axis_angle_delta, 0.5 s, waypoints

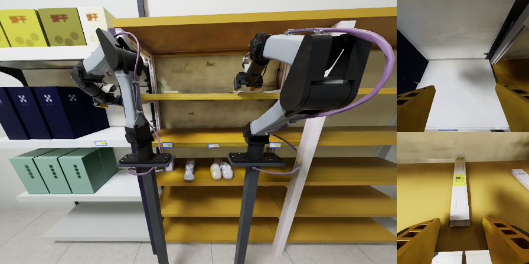R 213 -236 289, 87 -2 -50, -3 -100 0, 66. L 272 510 209, 83 0 -56, 1 -100 1, 93. Camera -445 -4 264, 95 2 -31, 1 -100 -2

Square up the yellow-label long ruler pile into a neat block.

right position: -2.2 0.3 -1.8; rotation: 0.00 0.71 0.70 1.7; gripper: 6.6
left position: 0.0 0.0 0.0; gripper: 9.3
